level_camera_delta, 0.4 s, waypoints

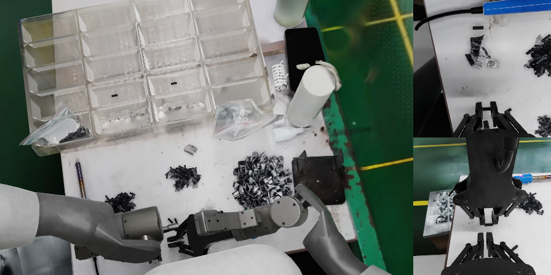R -71 1081 92, -91 38 -18, -19 0 98, 5. L -109 1081 93, 0 100 0, -20 0 98, 13. Camera 1117, 0 96 28, 100 0 0

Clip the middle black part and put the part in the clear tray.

R492498502500500500495 L498499494500500500487
